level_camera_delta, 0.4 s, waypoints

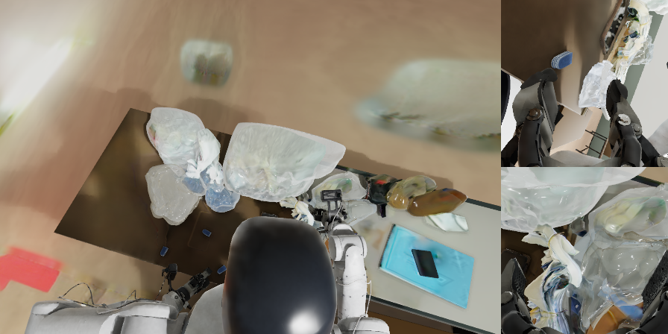R 306 1046 410, -5 57 82, 100 -1 7, 120. L -154 1201 171, 60 48 64, 33 -88 35, 48. Camera 1273, 1 88 48, 100 -2 0

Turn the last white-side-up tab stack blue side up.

L465451492499500500520
